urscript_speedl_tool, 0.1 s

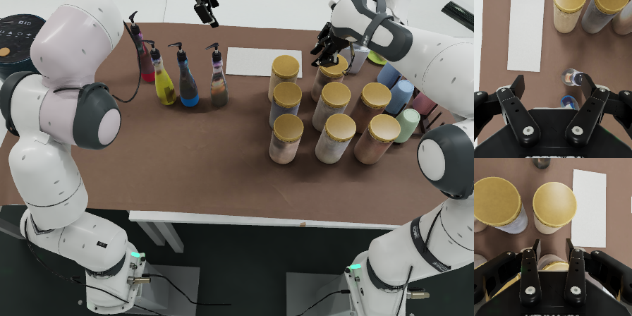R 246 855 772, -40 90 14, 2 -15 99, 40. L -60 742 827, 39 92 2, 1 2 -100, 77. Camera 1077, 0 90 44, 100 0 0

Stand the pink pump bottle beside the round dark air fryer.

speedl(in_tool([-0.002, 0.002, -0.017, 0.00, 0.04, -0.02]), a=5) # right
rq_move(113) # right
speedl(in_tool([-0.076, -0.044, -0.068, 0.03, 0.06, -0.09]), a=5) # left
rq_move(29) # left
